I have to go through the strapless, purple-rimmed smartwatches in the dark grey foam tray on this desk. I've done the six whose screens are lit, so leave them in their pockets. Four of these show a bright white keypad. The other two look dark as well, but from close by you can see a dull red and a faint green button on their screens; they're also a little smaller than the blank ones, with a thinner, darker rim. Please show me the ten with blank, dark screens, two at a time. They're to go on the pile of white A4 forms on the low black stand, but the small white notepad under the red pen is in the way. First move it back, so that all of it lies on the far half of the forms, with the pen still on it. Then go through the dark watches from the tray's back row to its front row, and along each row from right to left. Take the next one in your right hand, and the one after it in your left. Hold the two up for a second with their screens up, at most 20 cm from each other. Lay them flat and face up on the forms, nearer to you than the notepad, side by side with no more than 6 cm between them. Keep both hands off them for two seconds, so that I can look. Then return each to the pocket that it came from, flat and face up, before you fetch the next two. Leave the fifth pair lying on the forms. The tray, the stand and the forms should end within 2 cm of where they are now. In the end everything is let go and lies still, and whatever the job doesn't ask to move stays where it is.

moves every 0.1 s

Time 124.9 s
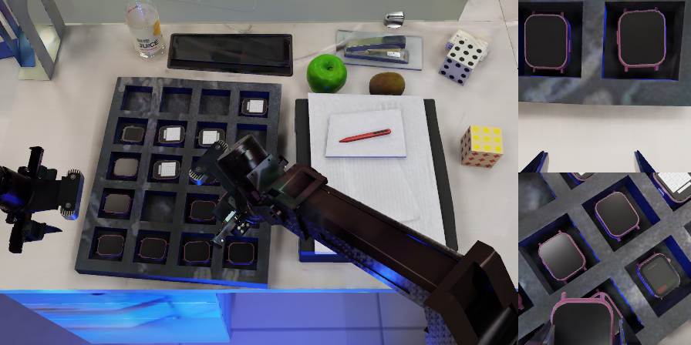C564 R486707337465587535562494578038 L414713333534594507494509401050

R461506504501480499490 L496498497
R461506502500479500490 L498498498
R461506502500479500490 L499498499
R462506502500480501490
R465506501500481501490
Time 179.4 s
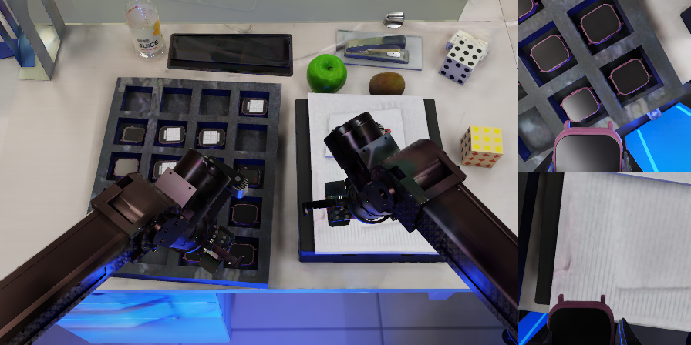C564 R533685327496595531599500513038 L478693317512596526584504446038

R513496501500506499490 L526483498500474498490
R511497501499505499490 L526484498501475498490
R510498501499505499490 L525484498501476499490
R509499501500504499490 L521486499501478499490
R507499500500503499490 L514489500501483500490
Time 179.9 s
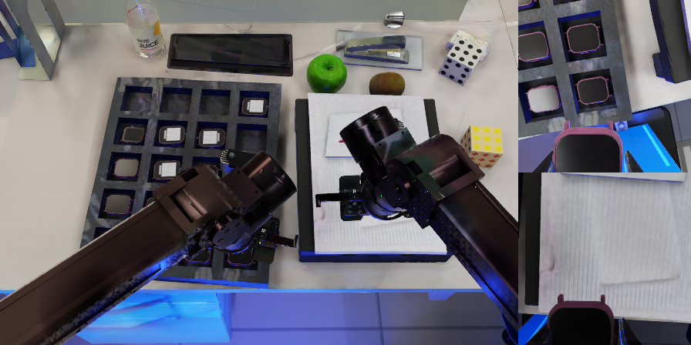C564 R537683327498595532600500506038 L491687316505596528597502477038

R506499501500503499490 L510491500502486500490
R506500501499503499490 L509491501502488500490
R505500501 L508492501502490500490
R504501500 L506493502502492500490
R503501500500502499490 L505493502502493501490
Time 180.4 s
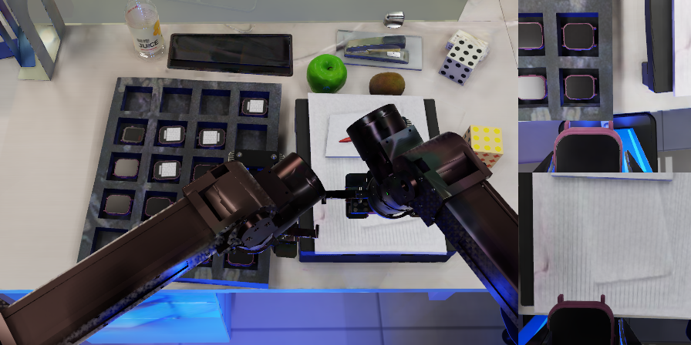C564 R539682327499595531600500503038 L496684315502596528600501492038

R504501501 L504493502502493501490
R503501501 L503495502502495501490
R503502500 L502495502502495500490
R501502500 L503494502503495500490
R501502501 L502495502503496500490
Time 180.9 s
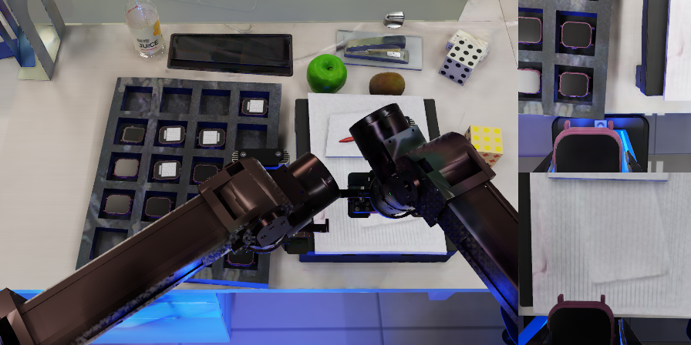C564 R540682327499595532600500502038 L499683315500596528600500499038

R501502501 L500496503502498501490
R501502500 L498497504
R501502500 L498497503
R500502501 L498497503
R500502500 L498497504
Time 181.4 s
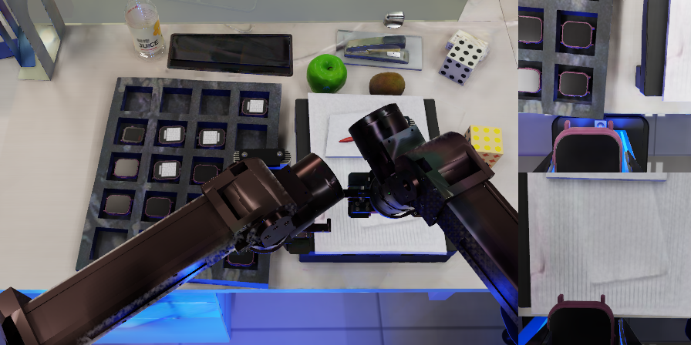C564 R540682328500595532600499502038 L499683315499596528600501500038

L498498503
L499498501
hold
hold
hold
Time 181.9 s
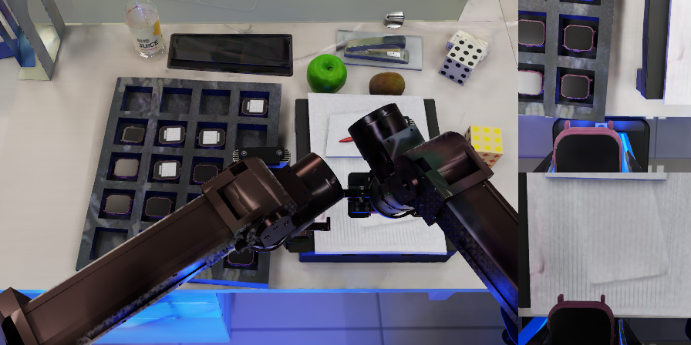C564 R540682328500595532600499501038 L499682315498596529600502500038

hold
hold
hold
hold
hold
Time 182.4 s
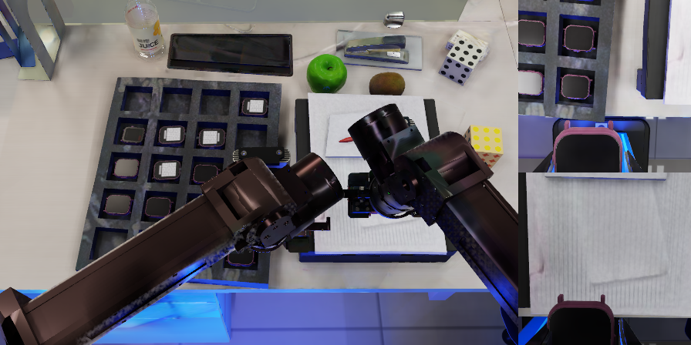C564 R540682328500595531600499501038 L499682315498596529600502500038

hold
hold
hold
hold
hold
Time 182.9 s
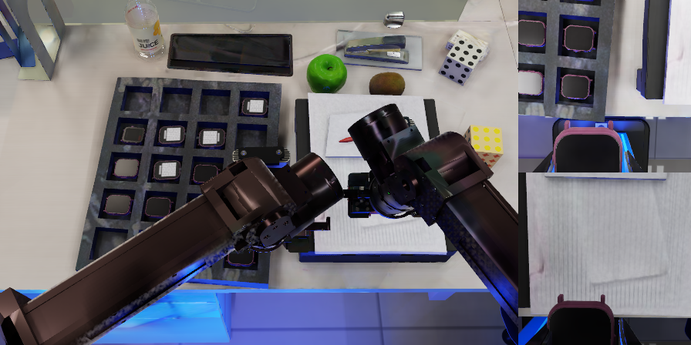C564 R540682328500595531600499501038 L499682315498596529600502500038

R500515500
R500530500
R499524502
R498523504
R498529504
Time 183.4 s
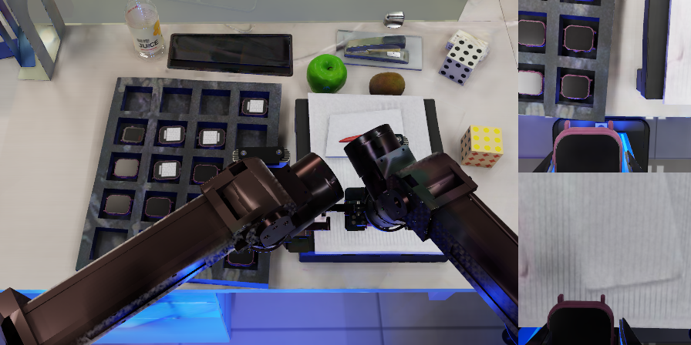C564 R541694326501595530600498502038 L499682315498596529600502500038

R499535503
R498529505
R498524505
R498518504
R499513503
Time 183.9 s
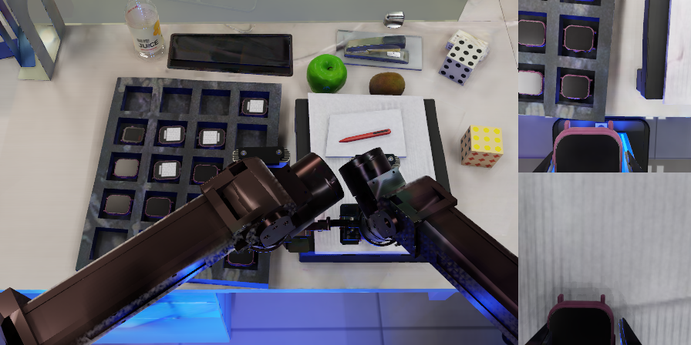C564 R540706326501595531600499501038 L499682315498596529600502500038

R499508503501500501514
R500506503
R499503502500500500507
R499502501
R499500501
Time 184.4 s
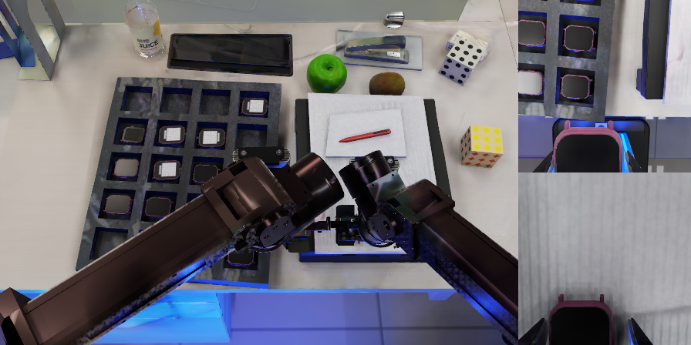C564 R541708327500595532600499501049 L499682315498596529600502500038

R500498501
R504485500504500502500
R507472499507500504500
R520477496505500503500
R531491493499499500500
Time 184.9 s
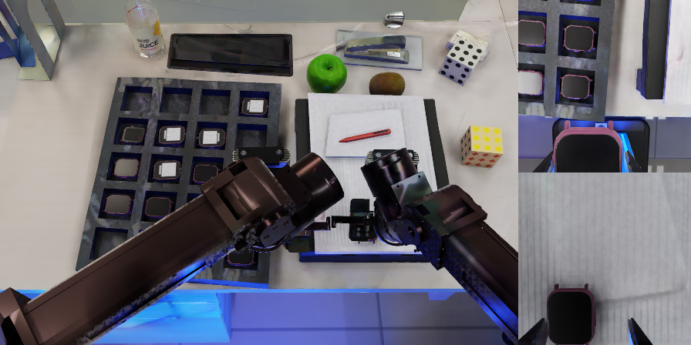C564 R546700327498592538600503499049 L499682315498596529600502500038

R536500490496498499500
R533501490497497499500
R531502491497497499500
R525502493497497499500
R521502494497497500500
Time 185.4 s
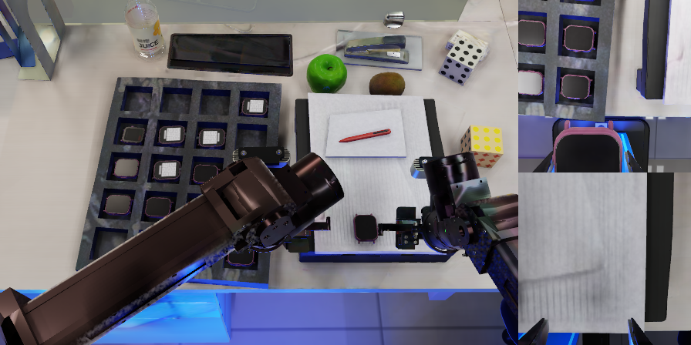C564 R562700323500594534600500499049 L499682315498596529600502500038

R516501495498497500500 L511508505
R514501496 L523516509501500499490
R511501496 L530524511
R509502497 L533525512501500498490
R506501498498498501500 L529521511
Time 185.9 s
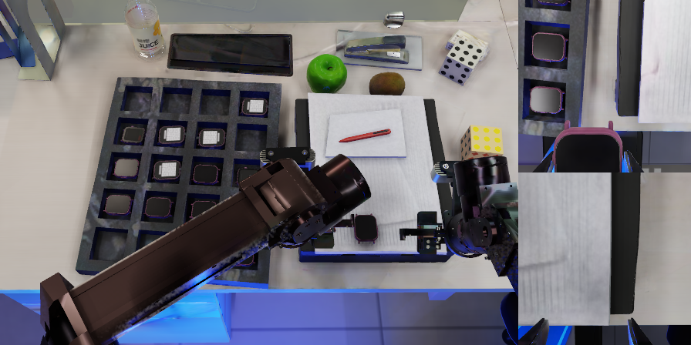C564 R569700321500594533600500500049 L509690320500595530600500500038

R505501498 L529521511
R504501498 L531522511
R504500499 L529522510501500499490
R503500499 L526523509
R504501499 L527524510
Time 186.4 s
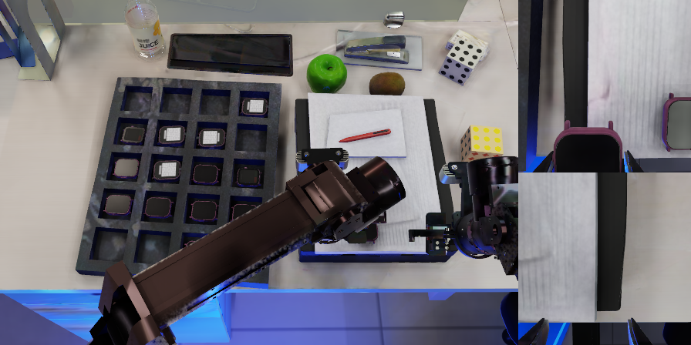C564 R572700321500595532600500500049 L522699325502595532600498501038

R503501499499499500500 L523522509
R502501499 L514520504
R501501499 L507518501498500503490
L504515500498500503490
L500515498498500503490
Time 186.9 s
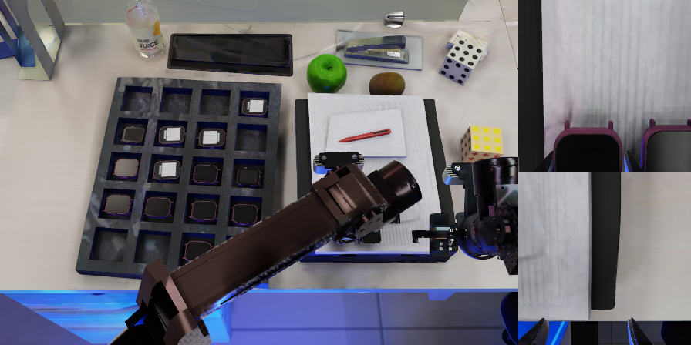C564 R573700320501595532600499500049 L528707327500595531600500501038

L499510498499501502514
L501508499
L502504500500500500507
L502501500
L502500499
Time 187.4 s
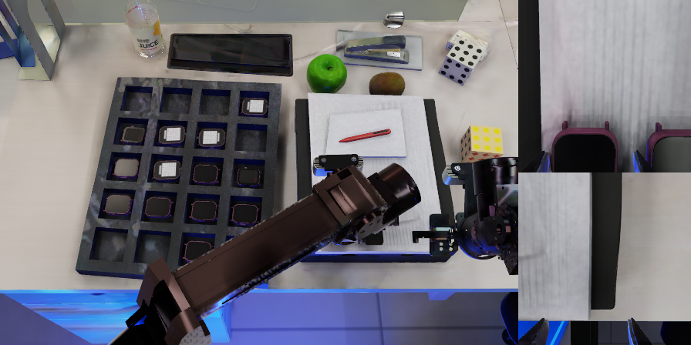C564 R573700320500595532600500501049 L528708327499595531600501501049

L500501498
L498488498500501498500
L496475498502501496500
L497476499502501496500
L486484499
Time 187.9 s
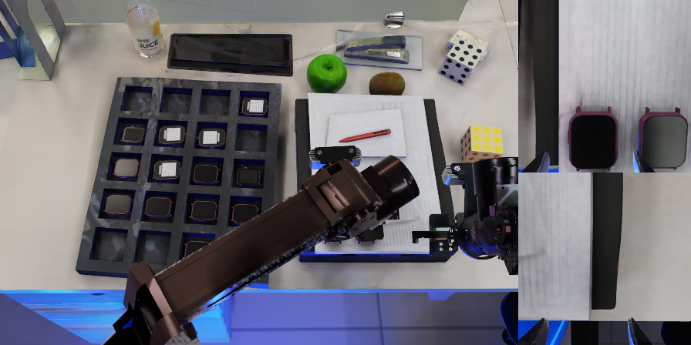C564 R573700320500595532600500501049 L526700326502595533600497501049

L472494498499501501500
L467491499
L467490500499500500500
L467494498
L469497497
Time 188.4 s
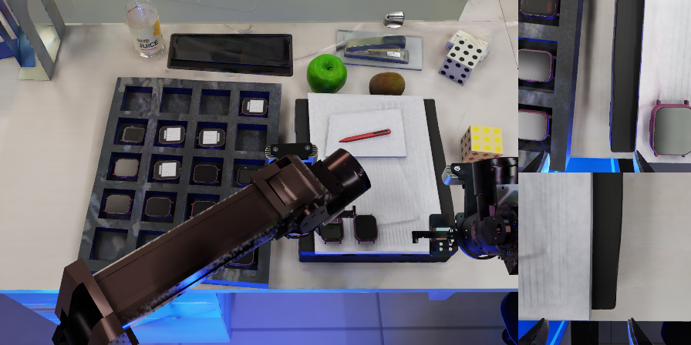C564 R573700320500595532600500501049 L510697325499595531600500502049

L482498498
L486499499499502500500
L486500498
L485499498
L488499499
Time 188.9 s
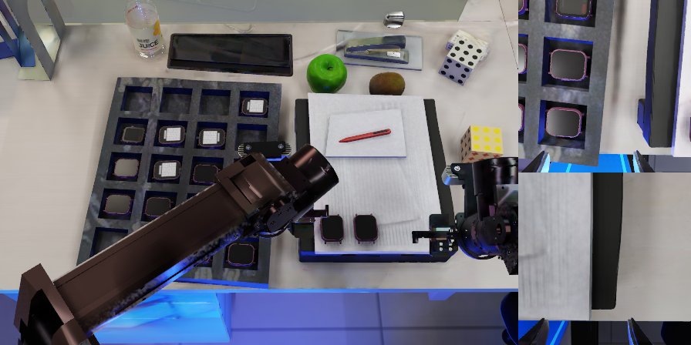C564 R573700320500595532600500501049 L499695325499595531600501502049

L491500499
L493501499
L494501499
L495501498499501500500
L495501498
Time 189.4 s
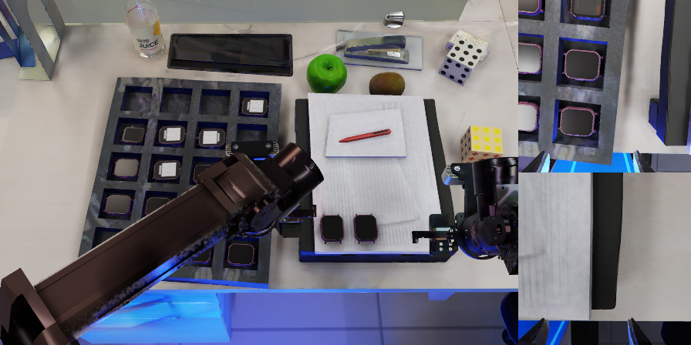C564 R573700320500595532600500501049 L495694325499595531600501501049

L494501498
L497501499
hold
L501502499
L501502499
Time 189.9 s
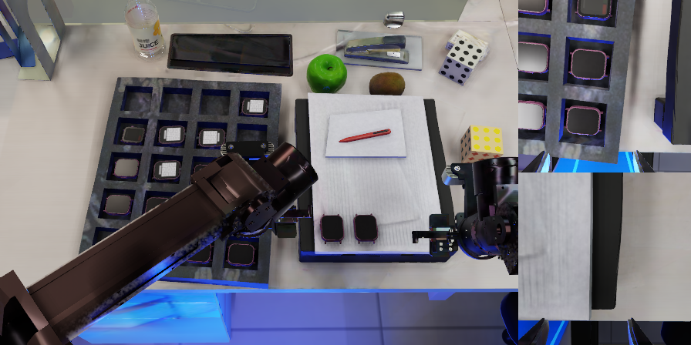C564 R573700320500595532600500501049 L494694324498595531600501501049

L502502499
L501502500
L501501500
hold
hold
